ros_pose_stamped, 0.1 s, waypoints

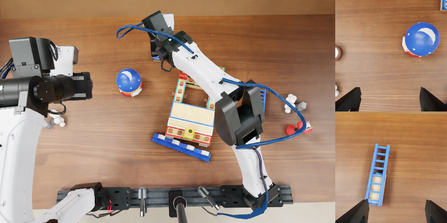R 533 25 123, 65 0 -76, 3 -100 3, 56. L 317 265 241, 49 -6 -87, -1 -100 6, 55. Camera 61 29 780, 30 -1 -95, -2 -100 0
right_pose: {position: {x: 0.5327, y: 0.0246, z: 0.1234}, orientation: {x: 0.938, y: 0.020, z: 0.346, w: 0.007}}
right_gripper: {position: 0.0561}
left_pose: {position: {x: 0.3167, y: 0.2654, z: 0.2414}, orientation: {x: 0.967, y: 0.004, z: 0.253, w: 0.032}}
left_gripper: {position: 0.0548}

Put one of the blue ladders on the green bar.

right_pose: {position: {x: 0.5268, y: 0.0373, z: 0.0896}, orientation: {x: 0.944, y: 0.016, z: 0.329, w: 0.014}}
right_gripper: {position: 0.0553}
left_pose: {position: {x: 0.3364, y: 0.2879, z: 0.2518}, orientation: {x: 0.961, y: -0.007, z: 0.274, w: 0.028}}
left_gripper: {position: 0.0555}
